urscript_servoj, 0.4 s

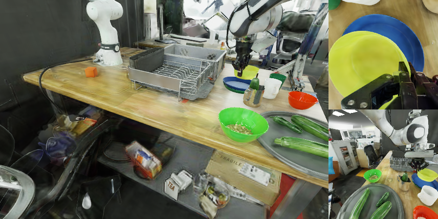R joints 4 60 -22 -68 10 129 -26, 757 -175 100, 2 -19 -98, -19 96 -19, 4. Camera 193 541 407, 75 -39 -54, -45 -89 2
servoj([0.0748, 1.0395, -0.3874, -1.1918, 0.1806, 2.2553, -0.4534])
rq_move(243)

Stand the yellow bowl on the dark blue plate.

servoj([0.0468, 1.1039, -0.3713, -1.0974, 0.1911, 2.2427, -0.4615])
rq_move(255)
